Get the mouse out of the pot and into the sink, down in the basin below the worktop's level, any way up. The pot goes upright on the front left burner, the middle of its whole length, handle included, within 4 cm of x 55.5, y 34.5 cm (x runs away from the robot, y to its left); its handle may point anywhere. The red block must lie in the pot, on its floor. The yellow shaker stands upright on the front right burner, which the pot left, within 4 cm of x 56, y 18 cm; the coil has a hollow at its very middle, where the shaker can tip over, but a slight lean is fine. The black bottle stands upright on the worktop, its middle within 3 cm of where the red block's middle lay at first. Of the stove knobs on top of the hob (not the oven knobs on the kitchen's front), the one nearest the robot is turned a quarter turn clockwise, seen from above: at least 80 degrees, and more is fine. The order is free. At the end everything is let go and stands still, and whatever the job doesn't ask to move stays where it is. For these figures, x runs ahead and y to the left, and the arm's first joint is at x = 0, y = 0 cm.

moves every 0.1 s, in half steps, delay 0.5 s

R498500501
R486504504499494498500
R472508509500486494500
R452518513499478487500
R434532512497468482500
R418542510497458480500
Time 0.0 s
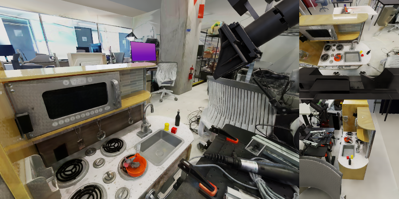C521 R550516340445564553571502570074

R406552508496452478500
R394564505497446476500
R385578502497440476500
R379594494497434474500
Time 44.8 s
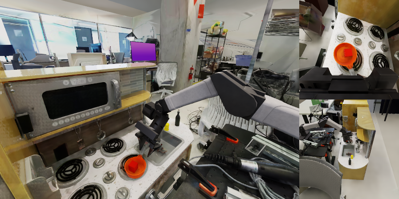C521 R495610359450579465422476557043

R493492502
R489494501505500497500
R486498498
R488504499
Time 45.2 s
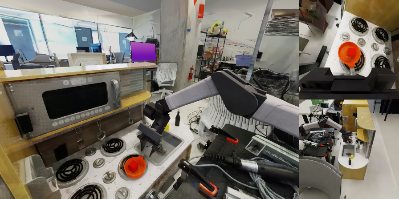C521 R496610359453580464418474550043

R490510493
R486510490
R482504489
R485500487
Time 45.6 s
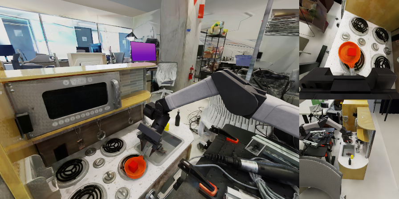C521 R496609359453581465417474550043

R491500489
R495502490
R496502493
R496502493501502496493
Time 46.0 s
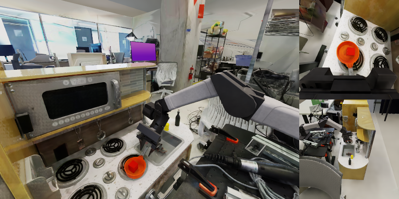C521 R495610360452581465417473549043

R495502494501502496493
R497500497501502498487
R498500499501500498487
R500500500500500500487
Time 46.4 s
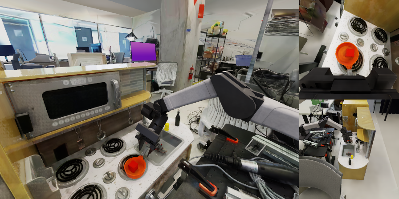C521 R494610359453581465417473549043

R499500502500500500489
R500502500500500500489
R500500500500500500490
R500500500500500500491
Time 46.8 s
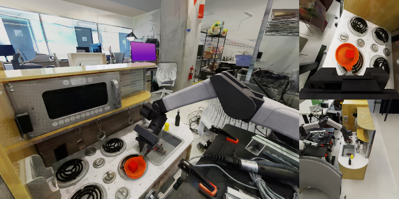C521 R493610358454582466417474550024

R500500500500500500494
hold
hold
hold
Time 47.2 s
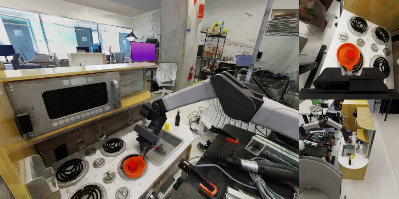C521 R493610358454582466417474550016

hold
hold
R491466508503500505490
R482432513508500509490
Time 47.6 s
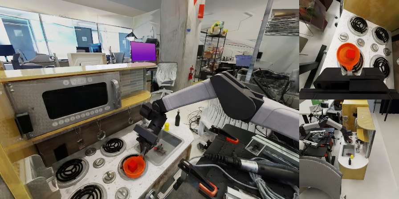C521 R493610358454582466417474550016

R481416515507500510490
R479402515509500511490
R472392504509504513490
R467394492507508512490
R458412467504518509490
R452430444500524506490
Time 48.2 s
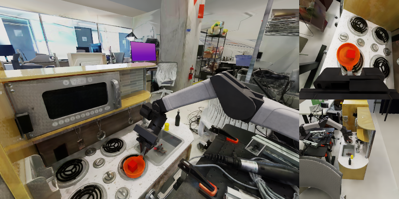C521 R493610358454582466417474550016

R453452426496532501490
R456464423492538498490
R466468436492538498490
R476482445493538496490
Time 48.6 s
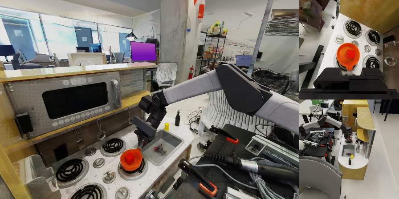C521 R489600359449581471420468551016

R481494451493538494490
R480502446494540492490
R486500456495532494490
R481510451493532494490
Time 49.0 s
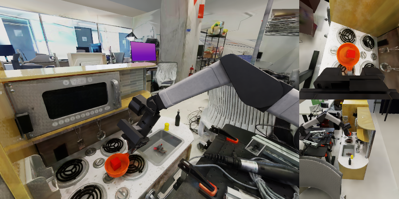C521 R480598347445580478427466560016

R481520451493534494490
R478526454495534494490
R476528453495532494490
R473518463497528497490
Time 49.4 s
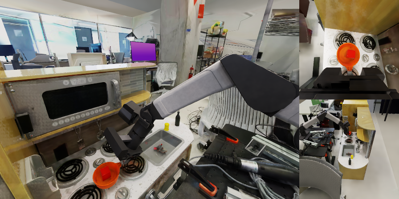C521 R474601338444581485437470572016

R469504477499526502490
R473492492501520504490
R478494498501516504490
R482500497501514502490
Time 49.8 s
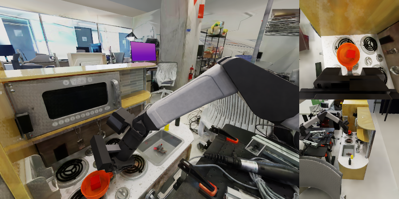C521 R470604329444582492447472581016

R485506494499512502490
R488506490499508502490
R489506495
R487504501
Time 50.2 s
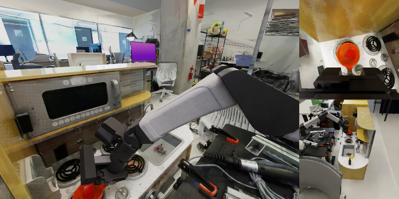C521 R467607323445583497456474586016

R486504504
R489506503
R491502504
R493500502
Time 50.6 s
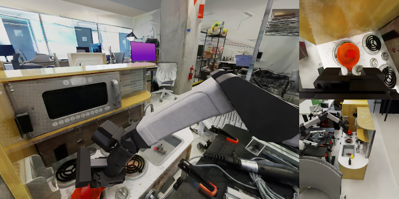C521 R466609322445583499460474588016

R496500501
hold
hold
R498500501500500500535
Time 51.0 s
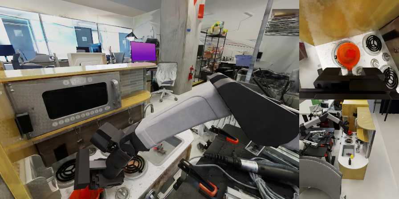C521 R464610322444583500461474588016

R498500501500500500535
R498500499500500500528
R502500501500500500506
hold
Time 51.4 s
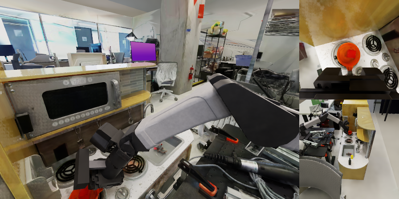C521 R464610322444583500461474588016

hold
hold
hold
R493466502501500504500
